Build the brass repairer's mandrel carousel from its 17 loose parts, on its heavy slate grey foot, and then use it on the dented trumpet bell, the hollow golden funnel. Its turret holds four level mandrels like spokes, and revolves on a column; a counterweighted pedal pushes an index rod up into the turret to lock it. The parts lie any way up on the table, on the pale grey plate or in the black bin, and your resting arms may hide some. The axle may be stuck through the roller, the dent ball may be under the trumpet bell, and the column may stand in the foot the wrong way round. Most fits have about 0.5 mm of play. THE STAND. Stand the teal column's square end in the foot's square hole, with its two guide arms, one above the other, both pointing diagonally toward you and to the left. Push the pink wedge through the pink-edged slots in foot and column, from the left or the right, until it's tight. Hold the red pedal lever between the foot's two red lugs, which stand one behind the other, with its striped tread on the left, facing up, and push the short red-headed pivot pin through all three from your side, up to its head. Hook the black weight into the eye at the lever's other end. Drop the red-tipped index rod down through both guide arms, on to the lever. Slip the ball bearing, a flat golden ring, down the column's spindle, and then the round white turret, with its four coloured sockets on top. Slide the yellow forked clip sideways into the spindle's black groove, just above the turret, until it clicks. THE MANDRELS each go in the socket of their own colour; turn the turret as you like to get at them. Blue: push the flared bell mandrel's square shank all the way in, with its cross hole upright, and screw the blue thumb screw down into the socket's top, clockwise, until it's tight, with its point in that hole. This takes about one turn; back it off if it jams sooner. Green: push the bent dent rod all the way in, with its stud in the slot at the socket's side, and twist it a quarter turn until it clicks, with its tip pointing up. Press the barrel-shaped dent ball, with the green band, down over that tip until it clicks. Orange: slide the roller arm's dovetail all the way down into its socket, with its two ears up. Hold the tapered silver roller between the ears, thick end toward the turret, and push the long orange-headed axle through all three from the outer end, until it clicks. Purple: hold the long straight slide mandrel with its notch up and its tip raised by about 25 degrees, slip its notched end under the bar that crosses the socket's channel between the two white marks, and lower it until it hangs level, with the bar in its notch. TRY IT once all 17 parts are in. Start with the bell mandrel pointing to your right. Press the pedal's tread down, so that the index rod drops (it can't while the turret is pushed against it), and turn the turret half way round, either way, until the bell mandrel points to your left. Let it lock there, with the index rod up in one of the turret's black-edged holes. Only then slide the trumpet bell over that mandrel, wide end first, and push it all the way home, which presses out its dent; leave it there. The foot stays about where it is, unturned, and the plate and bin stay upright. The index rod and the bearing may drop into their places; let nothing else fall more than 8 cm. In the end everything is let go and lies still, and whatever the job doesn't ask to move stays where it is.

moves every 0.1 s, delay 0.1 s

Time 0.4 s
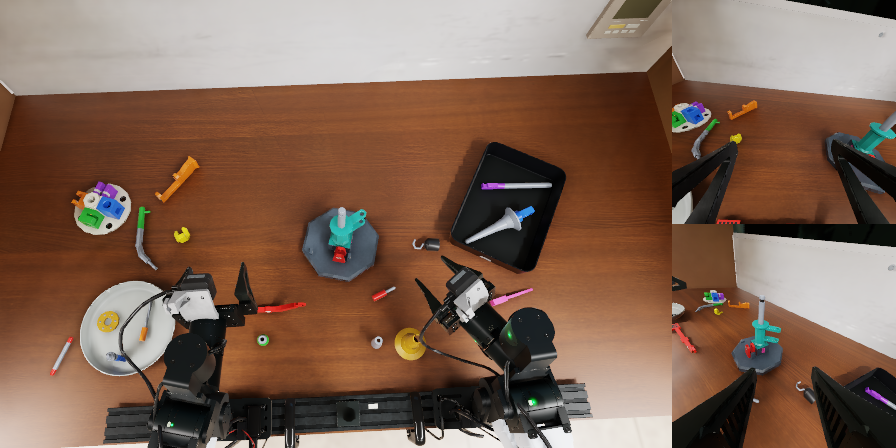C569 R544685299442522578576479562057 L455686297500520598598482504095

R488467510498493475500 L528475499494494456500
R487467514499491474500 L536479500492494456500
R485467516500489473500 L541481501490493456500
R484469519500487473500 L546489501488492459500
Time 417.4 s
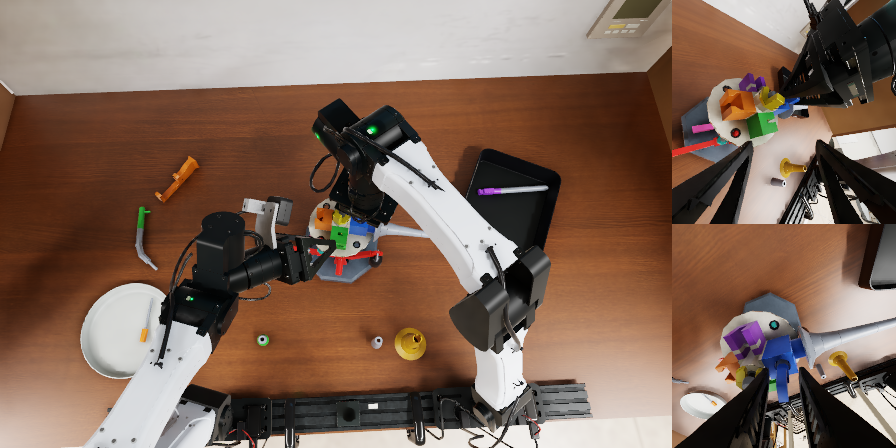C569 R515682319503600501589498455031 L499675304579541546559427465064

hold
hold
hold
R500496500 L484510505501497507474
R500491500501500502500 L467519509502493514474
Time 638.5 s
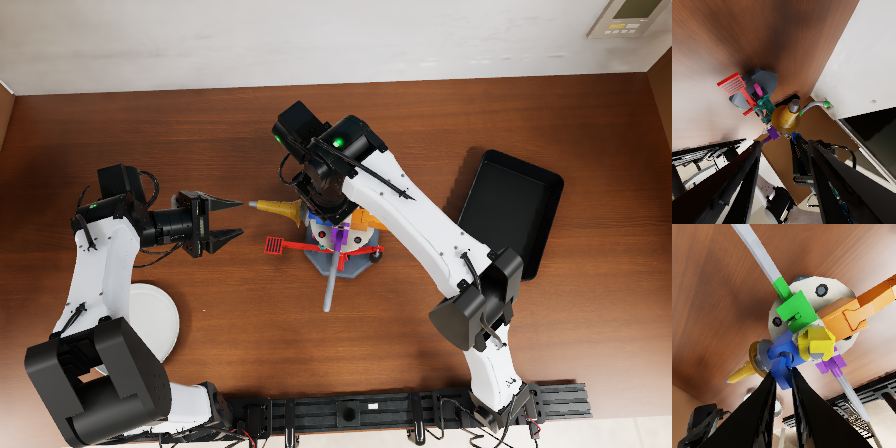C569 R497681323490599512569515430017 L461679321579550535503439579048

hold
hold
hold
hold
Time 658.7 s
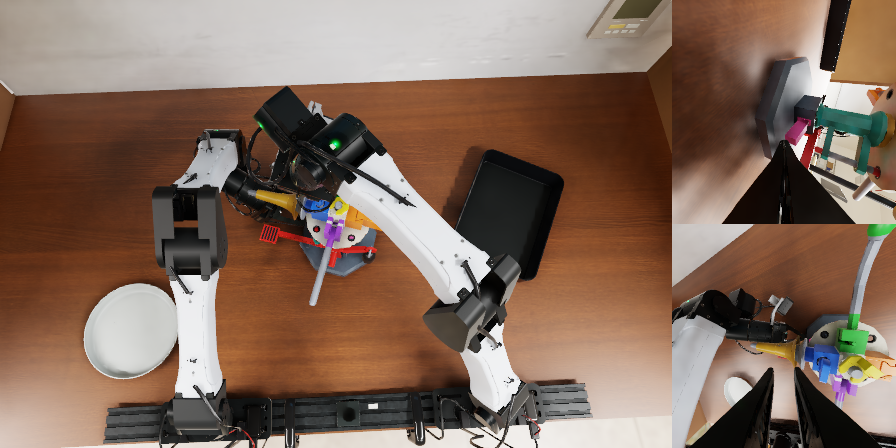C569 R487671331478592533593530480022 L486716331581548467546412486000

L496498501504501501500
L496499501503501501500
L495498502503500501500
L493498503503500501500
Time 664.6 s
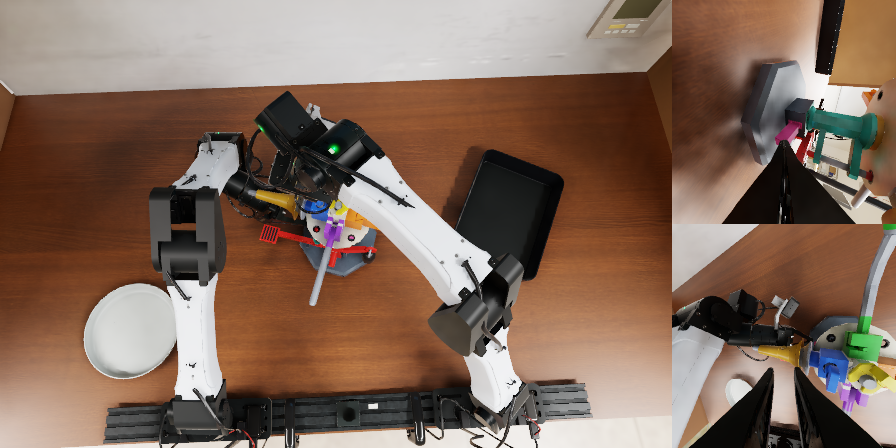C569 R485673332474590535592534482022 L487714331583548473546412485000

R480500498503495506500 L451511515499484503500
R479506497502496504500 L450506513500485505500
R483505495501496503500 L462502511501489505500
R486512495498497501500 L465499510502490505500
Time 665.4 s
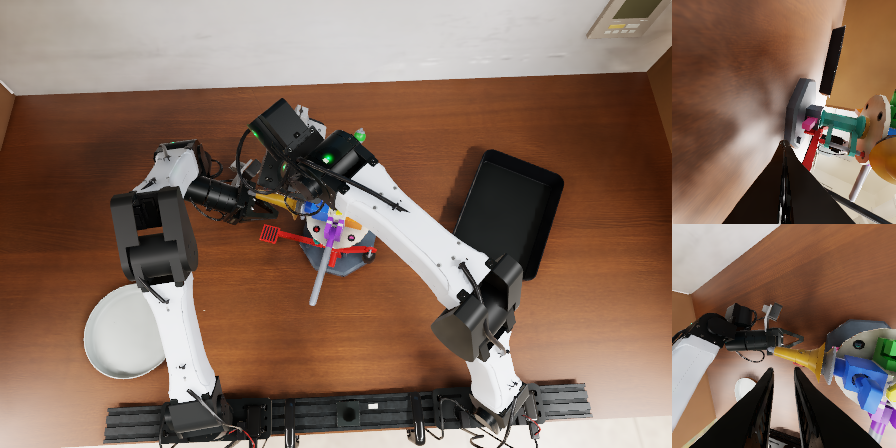C569 R479674334466586538590541486022 L471716336587549490549413498000

R491526497494499497500 L472498507503496507500
R492522497495500498500 L475499506503497507500
R493516497496500499500 L477499506503497507500
R495515497496500499500 L479499506503498506500
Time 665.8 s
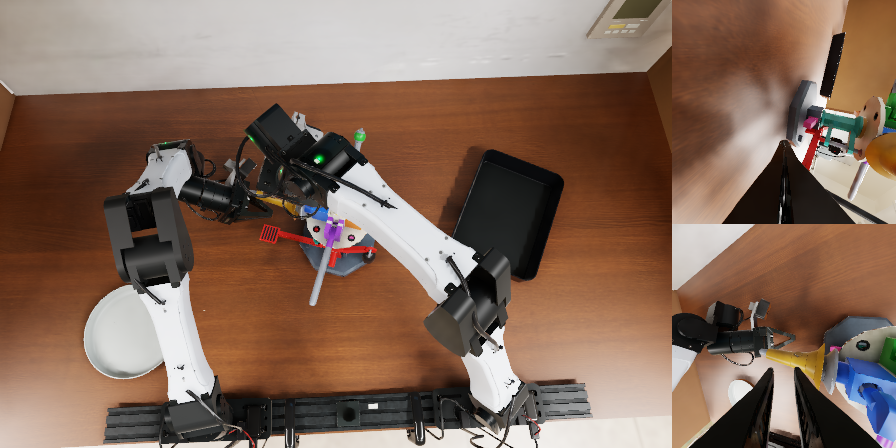C569 R478680334469588535591538485022 L469716336587549492550413500000

R495516497496500499500 L480499506503498506500
R496518497496500498500 L480499506504498506500
R498520497495500497500 L480499506504498506500
R498519497495500497500 L483499506504498505500
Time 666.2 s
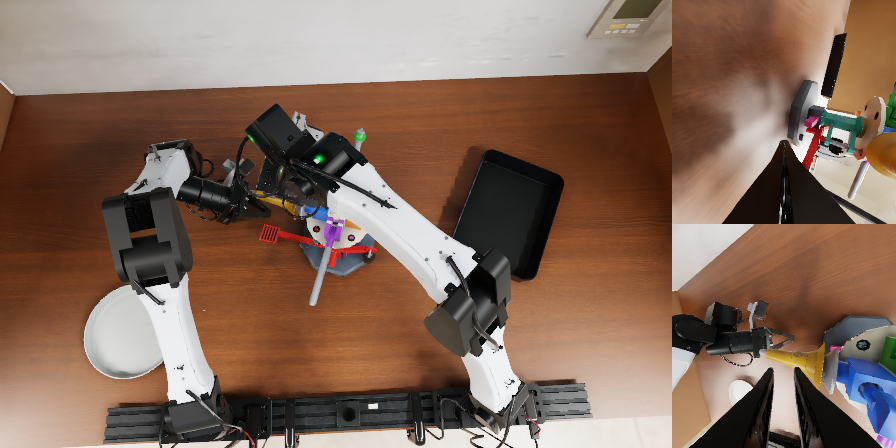C569 R478680334469589535591538484022 L467716336586551492551414500000

R497518497495500498500 L490499505503499503500
R496515498496500499500 L496500504
R496513498497500499500 L499500503
R496513498497499499500 L500500503
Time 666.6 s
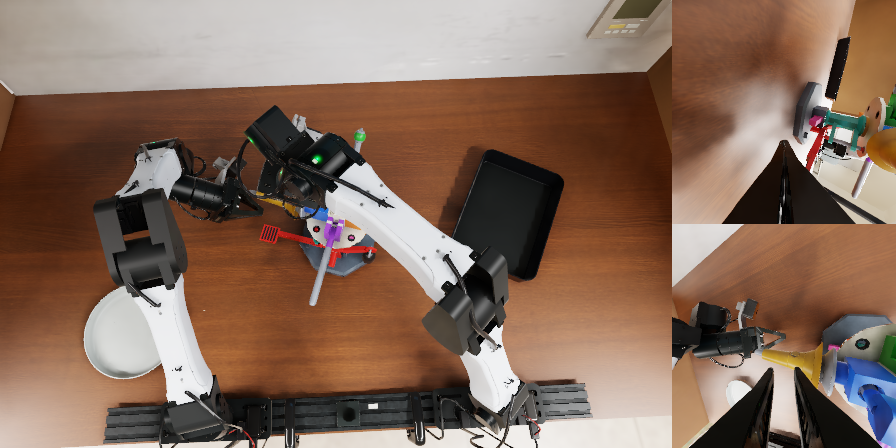C569 R479682333470590533592536483022 L464716337584554495554416499000

R496513498497500499500
R496511498
R497507498
R498502498
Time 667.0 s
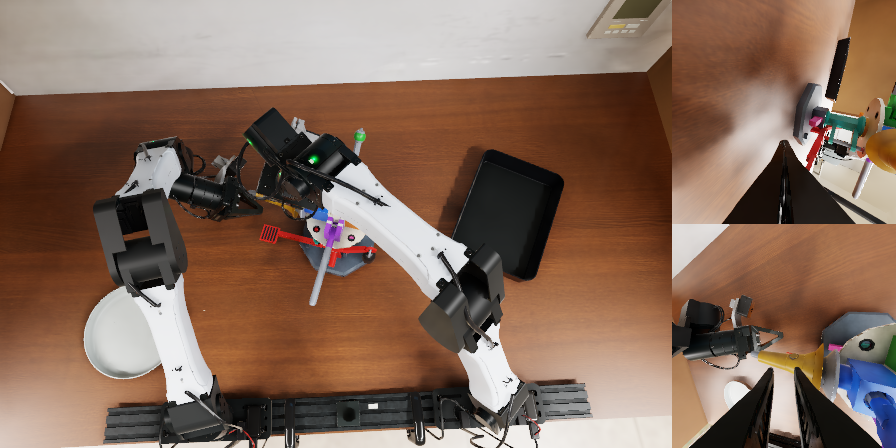C569 R478685333472591531592535482022 L464716338584554495554416498000

R498499499
R499499499
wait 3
R504498498
R508497497
R512495496
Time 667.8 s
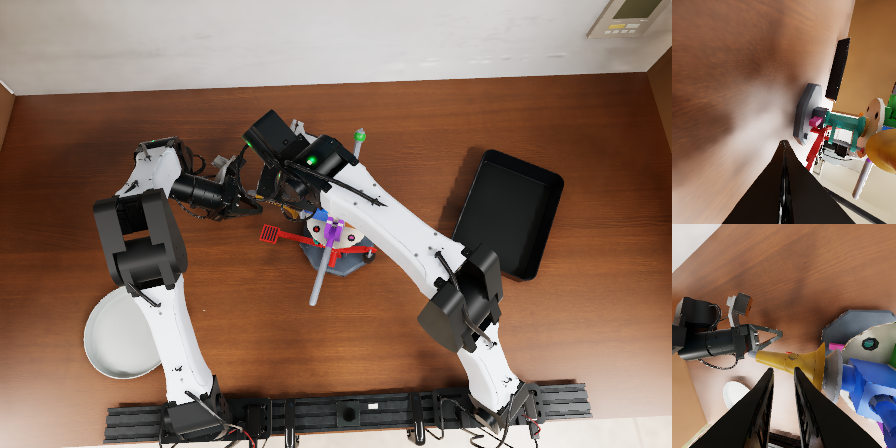C569 R478686332472591530592534482022 L464716338584554495554416498000

R513487497
R513487497
R513488499
R513488500
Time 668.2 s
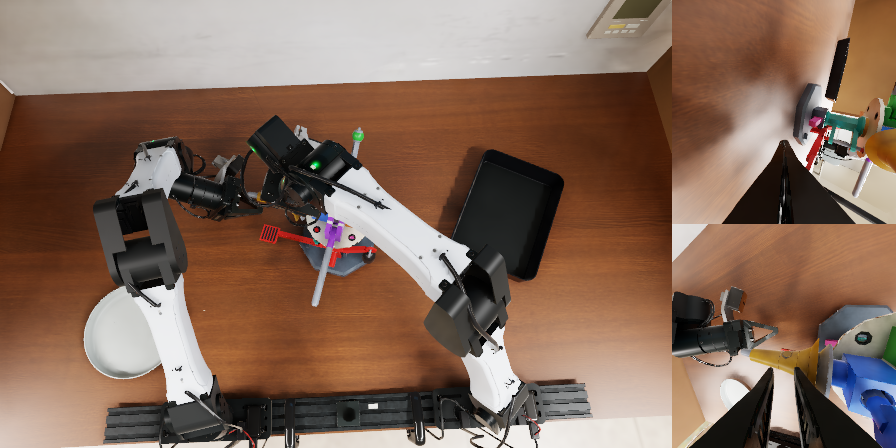C569 R480687330472591529592534482022 L464716338584554495554416498000

R512488500
R512488500
R513488501
R514488501
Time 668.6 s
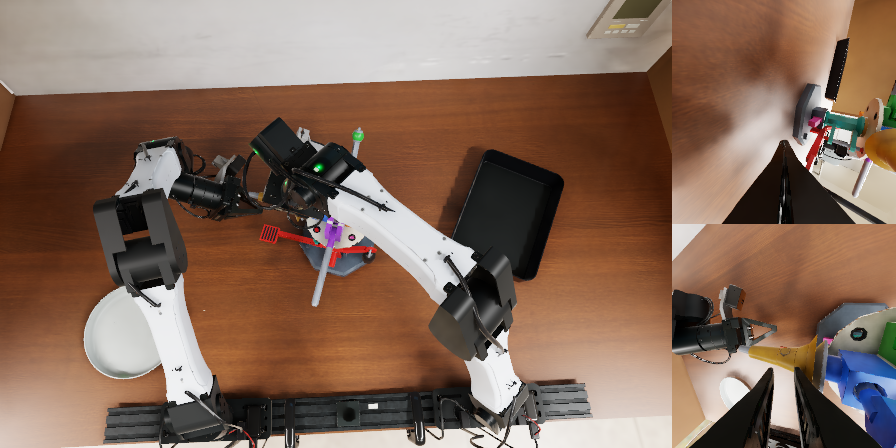C569 R481687329472591529592534482022 L464716338584554495554416498000

R515488502
R513489504
R512489505
R512489505
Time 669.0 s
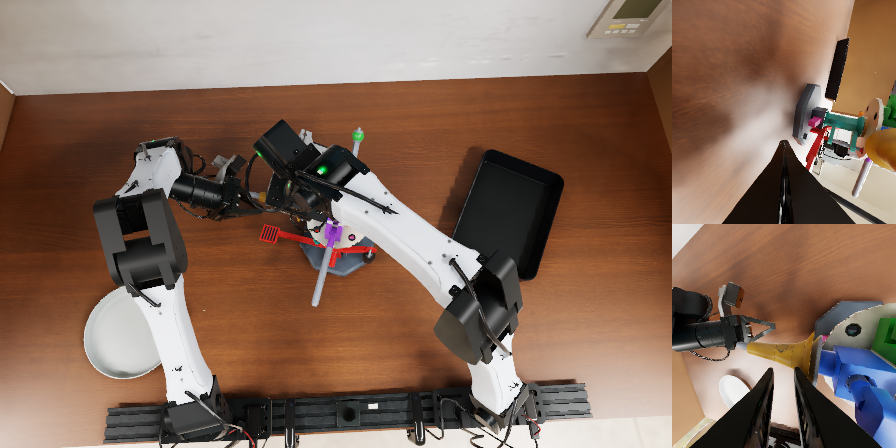C569 R482686328471591528592534482022 L464716338584554495554416498000

R512489506
R512489506
R509491505
R505493502
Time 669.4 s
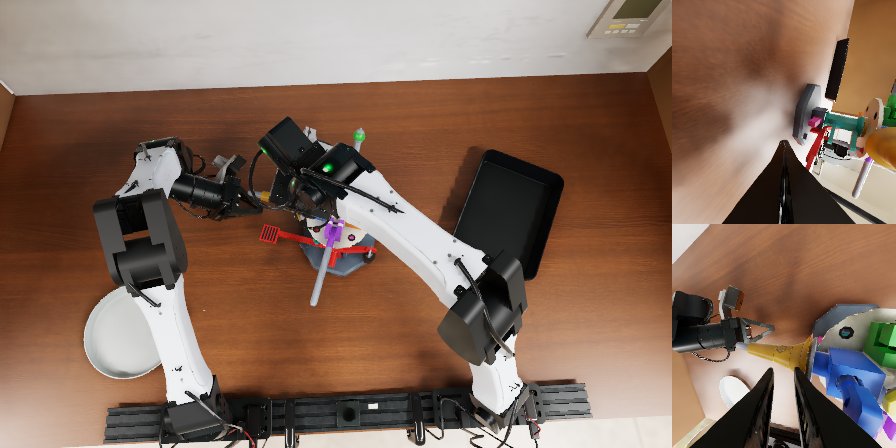C569 R484685329471591529592535482022 L464716338584554495554416498000

R502495501
R501497501
hold
hold
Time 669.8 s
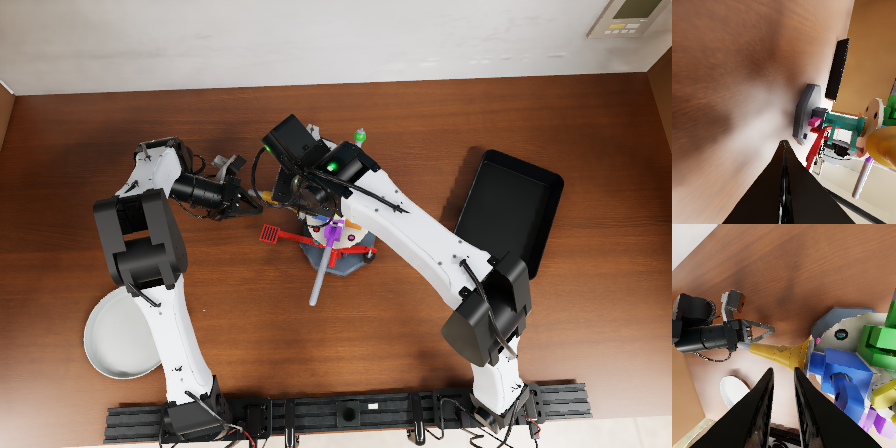C569 R484684330471591530592535483022 L464716338584554495554416498000

R501499500
R502498499
R503499499
R503500499
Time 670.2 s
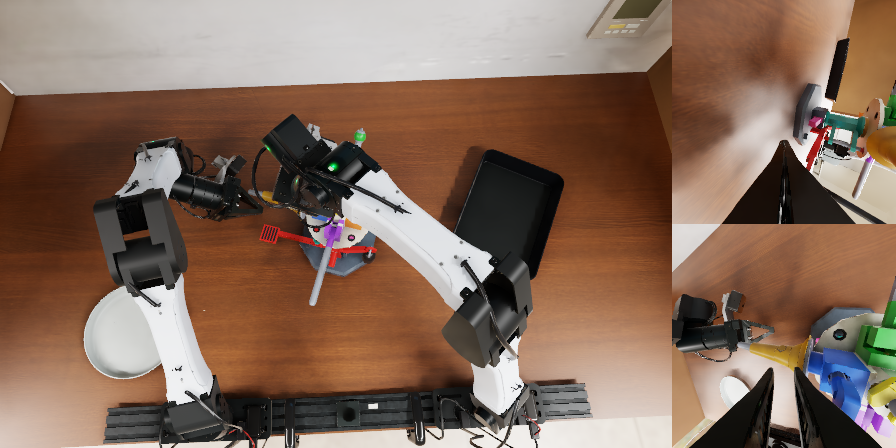C569 R485683329471591531592535483022 L464716338584554495554416498000

R502501500
R502502500
R501503500
R501503500
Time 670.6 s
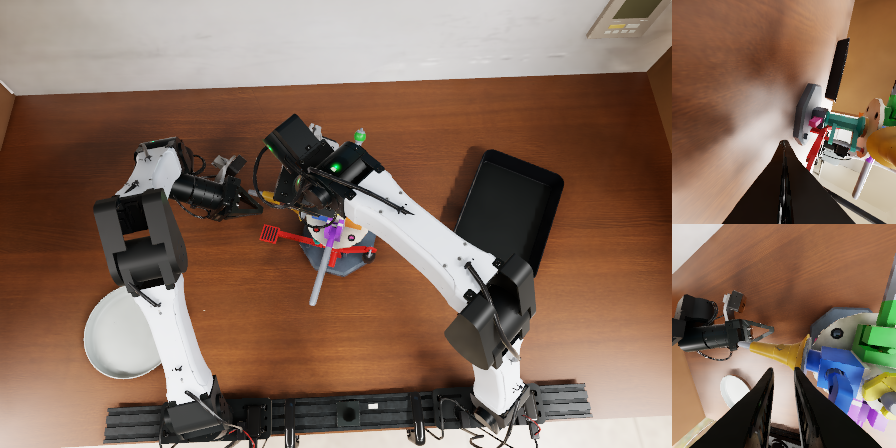C569 R485683329471590531592535483022 L464716338584554495554416498000

R501503501
R501503501
R501503501
R501503501
R500503500
R500503500
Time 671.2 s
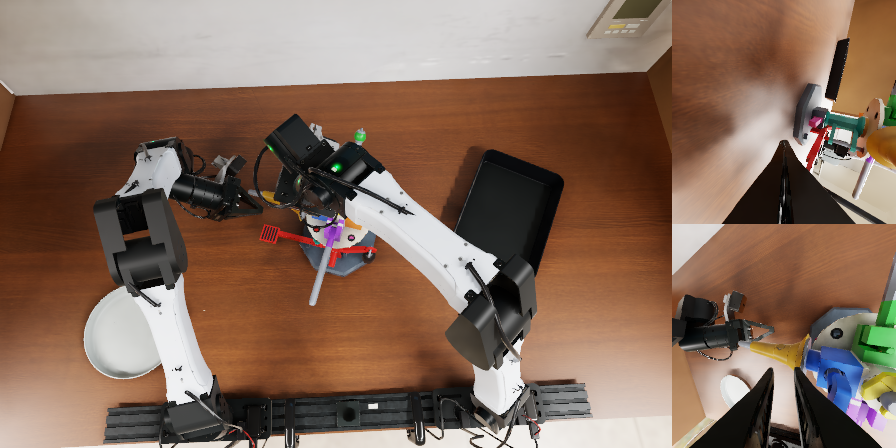C569 R485683329471590531592536483022 L464716338584554495554416498000

R501503500
R500503500
R500503500
R500500500
R500498500
R499494501
R498490501
R496485503
R491480506
R488479507502499502500
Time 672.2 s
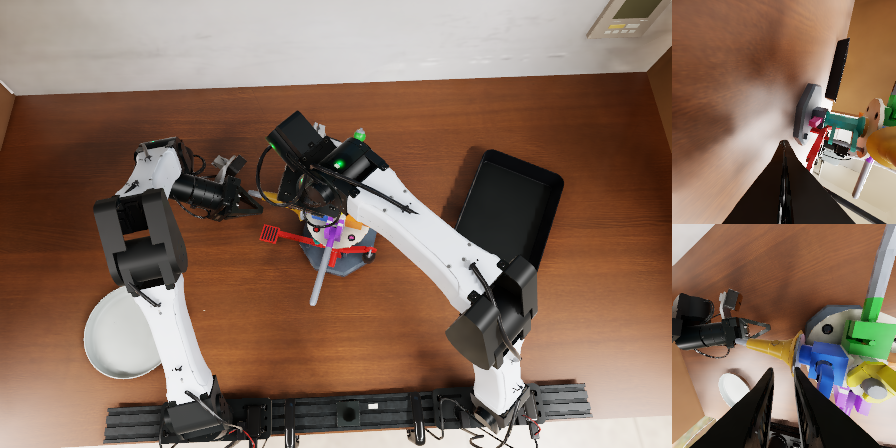C569 R487680328473592529592533482022 L464716338584554495554416498000

R488482506
R488486505
R488487504
R489491503
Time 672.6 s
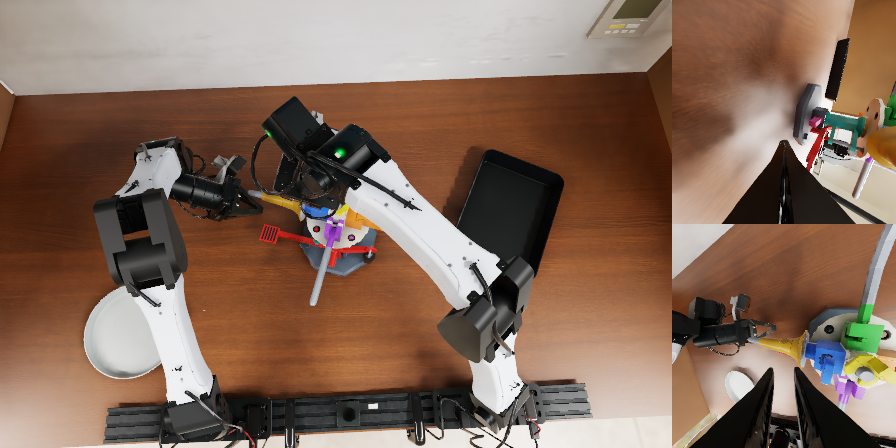C569 R486674329472591530592534482022 L464716338584554495554416498000

R489496503
R490499502
R491500502
R491500502
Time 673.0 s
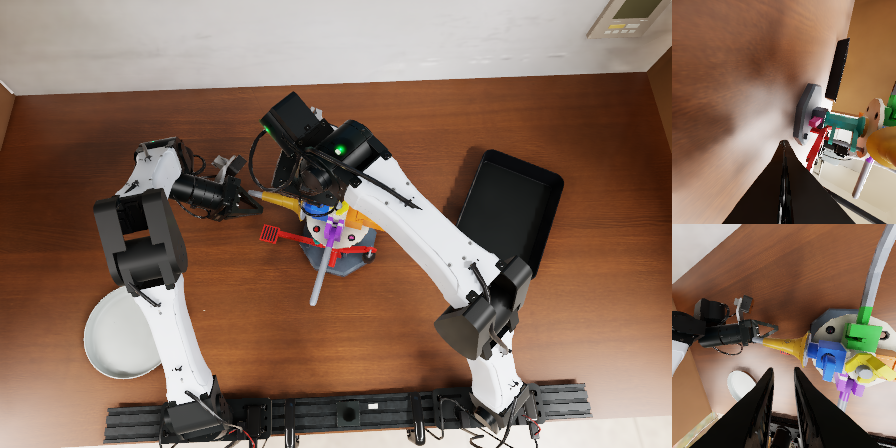C569 R486673329472591530592534482022 L464716338584554495554416498000

R491499502
R492500501
R495500500
R497499500
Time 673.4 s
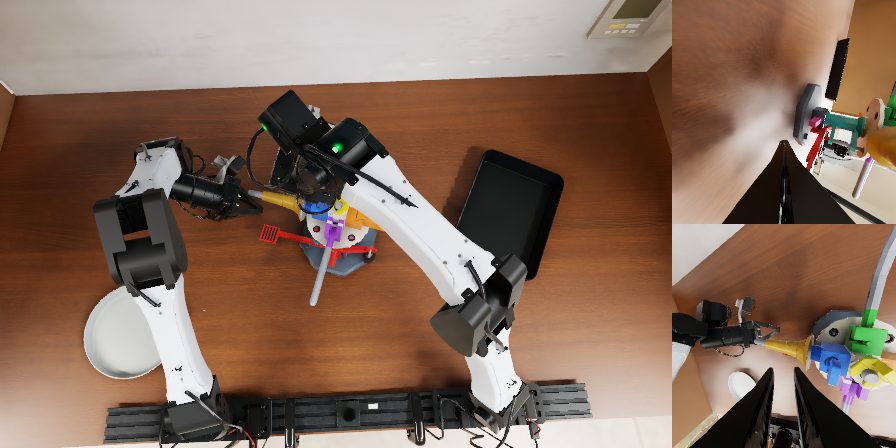C569 R485673331471591530592535482022 L464716338584554495554416498000

R498499499
hold
hold
hold
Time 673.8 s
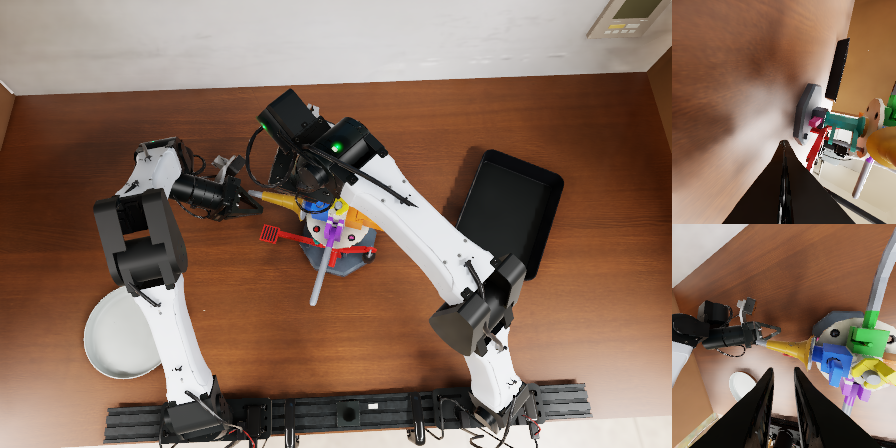C569 R484673331471591531592535483022 L464716338584554495554416498000

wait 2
R499491499502500502500 L490499501500497500500
R500482501505500505500 L481499502500495500500
R503471502507501507500 L468497503501491500500
R509463501509501509500 L459496503501489500500
R520458502509503509500 L456493501502488500500
R529459505509505509500 L456490499504488500500
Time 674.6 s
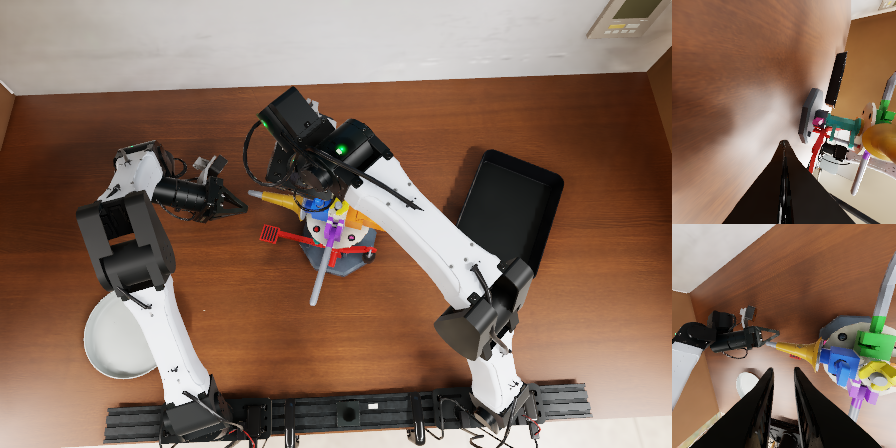C569 R483668332466587536590542485022 L454716339584554504554416503000

R529468506507505507500 L465488498504490500500
R537476510505507505540 L468483495505491500500
R542482511504509504540 L468477491505491500500
R545483511504509503540 L466473490507490501500
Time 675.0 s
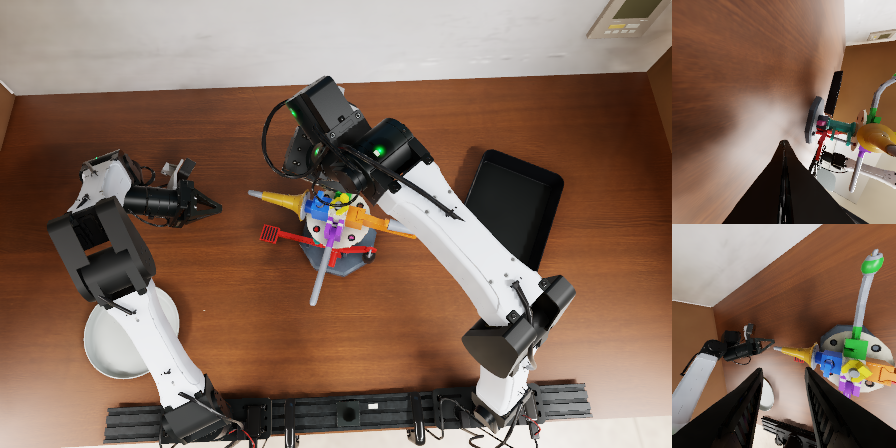C569 R490659334462581544586549484052 L441716339583554515553416510000

R548483509504510503533 L466466489509490502540
R549484508504510503520 L468462487511491503540
R550487507503511502505 L470462486511491503540
R537490505502508502500 L481470490509495503540
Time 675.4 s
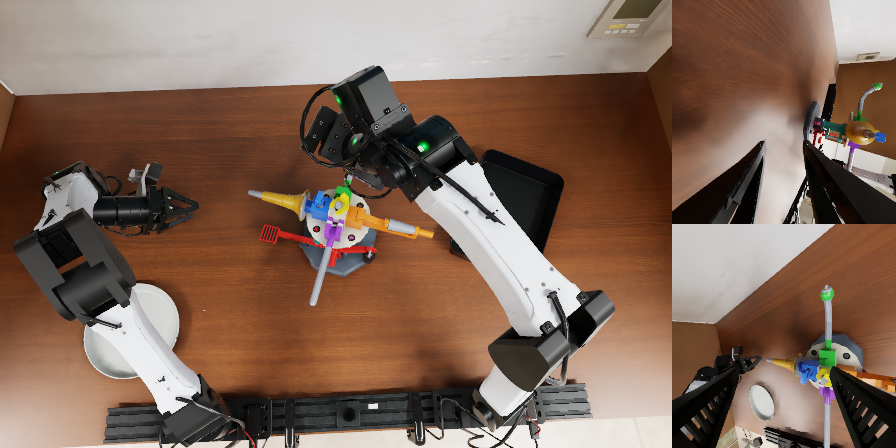C569 R504656338465579550582551476093 L429709335580553528552415512043

R537492503502508501500 L483471488508495503540
R541494501502509501500 L483470485508494503526
R550494502502511501500 L480465482509493503511
R540492501502508501500 L483468486508494503500
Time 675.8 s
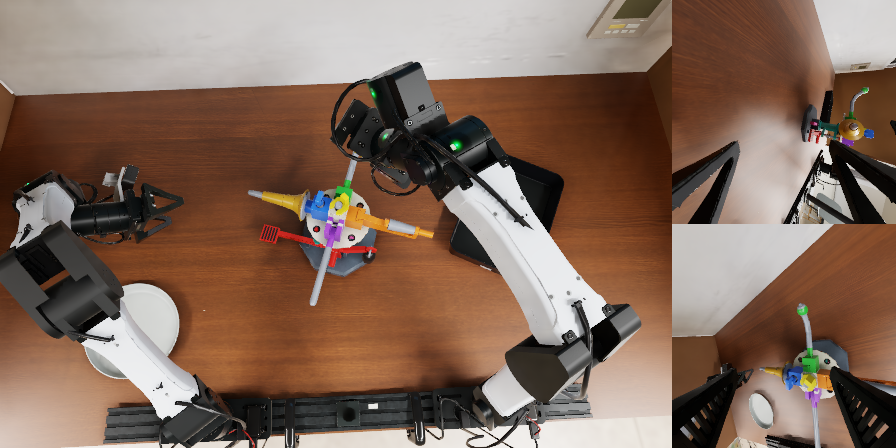C569 R515655340470579553580551469093 L422704332577553537553416511092

R540492499502509501500 L486470486508495503500
R542496496501509501500 L490471484507496502500
R549497496501511501500 L489469481508495503500
R538494497502508501500 L491473485507496503500
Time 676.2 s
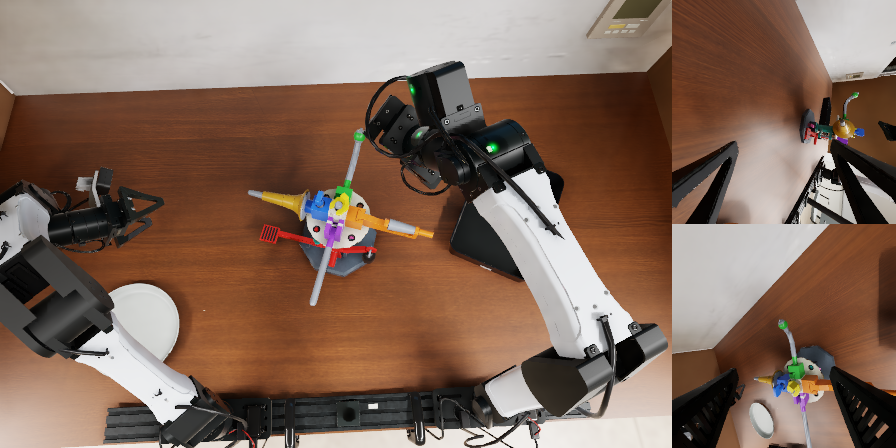C569 R528655341476579556576552461093 L415697329572552545554416510093

R536494495502508501500 L494475486507497503500
R540497493501509501500 L497478486506498502500
R546498492501511501500 L497479485505497502500
R535496492502508501500 L498480487505498502500
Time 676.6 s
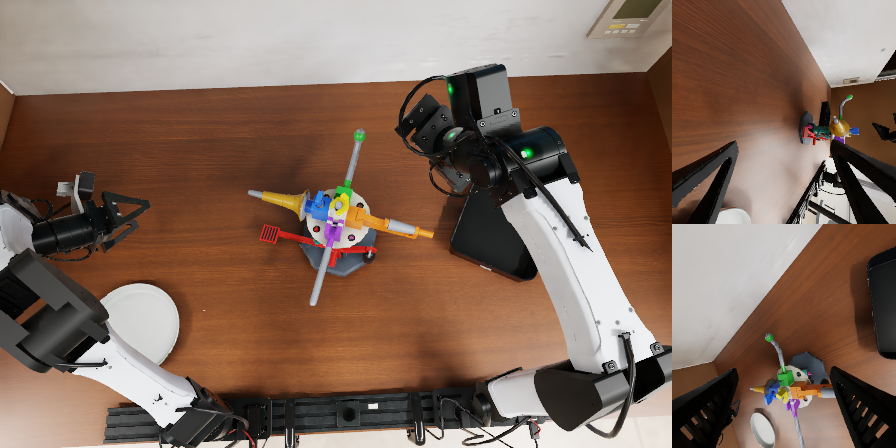C569 R539654341481579559572552453093 L411693326569551551555417509093

R529496491502507501500 L501482490505499502500
R526498492501506501500 L503485492504499502500
R527499492501507500500 L503486492504499502500
R524499492501506500500 L502486492504499502500
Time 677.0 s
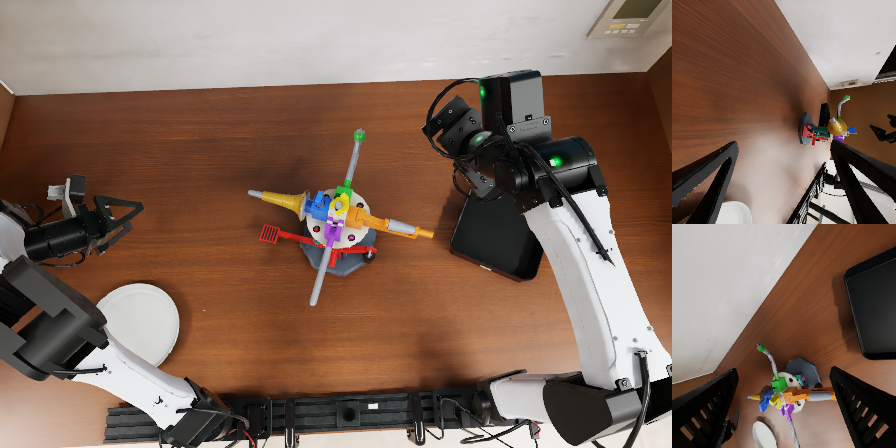C569 R548654340486578561568552448093 L410691324568550553555417508093

R521498492501505500500 L502486493504499502500
R518498493501504500500 L503487494503500502500
R516499493501504500500 L504488494503500502500
R515500492500503500500 L503488495503500502500
